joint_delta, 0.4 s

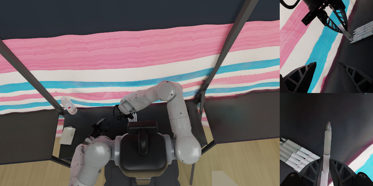R joints -158 98 138 -94 47 22 28, 343 135 101, 14 19 -97, 58 78 23, 10. L joints 148 -63 -112 -117 31 -33 -3, 283 264 124, 87 -45 -22, -42 -41 -81, 39. Camera -189 2 1287, 52 1 -85, -1 -100 -2

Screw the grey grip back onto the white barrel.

R493569440575347277567490 L615546368444162613349502
